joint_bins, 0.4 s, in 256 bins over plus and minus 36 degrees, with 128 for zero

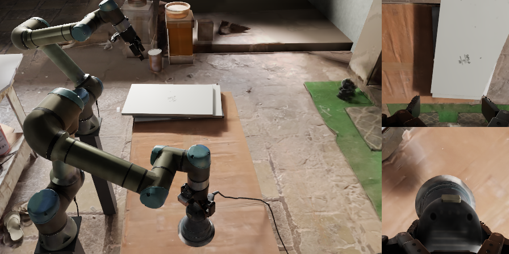R joints 71 -77 95 -109 -90 -63, 580 -408 191, -1 1 -100, -71 71 1, 81. L joints 73 -126 111 -103 -81 -14, 376 416 423, 47 2 -88, 1 100 3, 88. Camera 495 -1094 1212, 7 75 -65, 100 -9 0

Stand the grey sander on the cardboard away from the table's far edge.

101 99 169 116 128 58 122 128 128 128 128 128 128 255
